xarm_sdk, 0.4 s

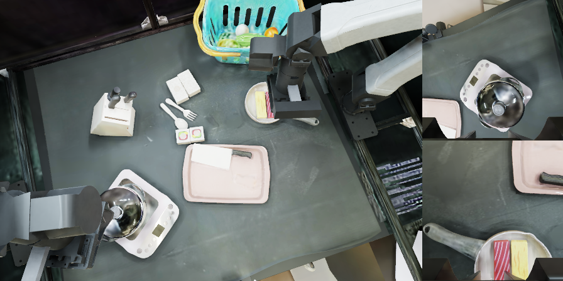R 75 -265 53, -34 6 -94, 32 95 -6, 32. L -65 201 203, -30 -4 -95, 35 92 -15, 45. Camera -116 -4 723, 21 -8 -97, -34 -94 0
right.set_servo_cartesian([75.3, -265.0, 52.9, -176.5, -20.0, 160.3])
right.set_gripper_position(366)
left.set_servo_cartesian([-65.1, 201.3, 202.5, -171.0, -15.1, 156.9])
left.set_gripper_position(518)

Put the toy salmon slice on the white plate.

right.set_servo_cartesian([81.3, -252.6, 111.8, -180.1, -19.6, 161.4])
right.set_gripper_position(376)
left.set_servo_cartesian([-65.1, 201.3, 202.8, -171.0, -15.0, 156.9])
left.set_gripper_position(516)
